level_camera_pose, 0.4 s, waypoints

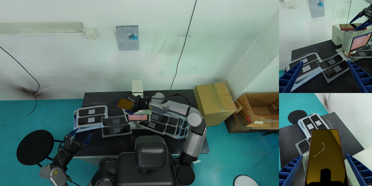R -109 1015 547, -71 64 29, 38 0 93, 102. L -409 969 312, 35 30 89, 93 0 -37, 102. Camera 1365, -2 84 55, 100 3 0
R473754387429564529538500593102 L398742328535530589593500463102

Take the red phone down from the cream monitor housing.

R472755387429564529538500593066
